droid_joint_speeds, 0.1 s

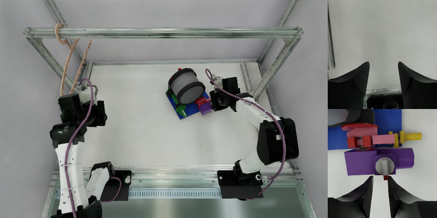R joints 9 87 55 -22 -8 -8, 357 -227 100, 55 24 -80, 35 -94 -4, 26. L joints 10 47 66 -61 12 9, 218 312 271, 74 -7 -67, -9 -100 1, 48. Camera -167 16 969, 51 3 -86, -1 -100 -4

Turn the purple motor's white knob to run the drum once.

[-0.03, -0.28, 0.16, -0.57, 0.01, 0.01, 0.71, 0.00, 0.00, 0.00, 0.00, 0.00, 0.00, 0.46]
